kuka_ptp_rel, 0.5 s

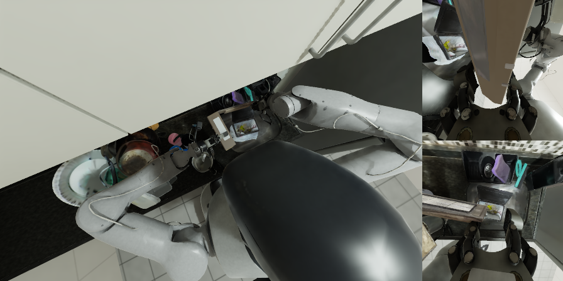R joints 94 -43 -73 -125 47 34 41, 414 -285 277, 53 -1 -85, 7 -100 5, 51. L joints 151 50 -137 -118 -71 -31 -2, 339 -66 250, 11 -99 -11, -23 -13 96, 63. Camera 182 74 886, 24 -10 -97, -42 -91 -1

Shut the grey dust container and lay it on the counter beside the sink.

R: PTP_REL {A1 14.33, A2 7.81, A3 -15.55, A4 -3.87, A5 -8.72, A6 -4.32, A7 4.27}
R: GRIP(50.3)
L: PTP_REL {A1 2.13, A2 3.99, A3 -0.57, A4 3.13, A5 12.92, A6 -1.54, A7 9.34}
L: GRIP(22.6)
